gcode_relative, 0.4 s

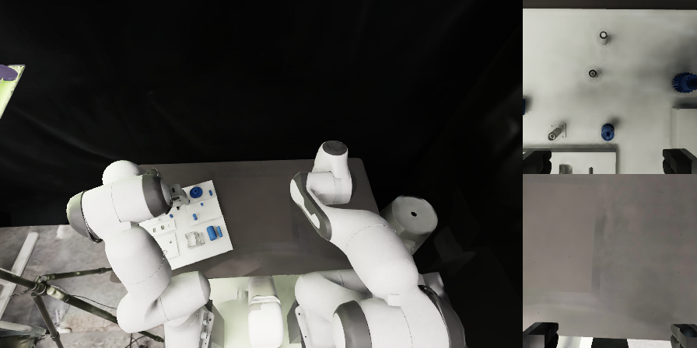R 331 -251 311, 1 -1 -100, 2 -100 1, 78. L 433 368 71, -1 0 -100, 29 -96 0, 78. Camera -178 -7 1208, 57 -4 -82, -6 -100 1

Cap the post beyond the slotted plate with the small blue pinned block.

T2 G91 G1 X0.6 Y-0.1 Z-9.5 A0.1 B-0.3 C-0.4 S71.7
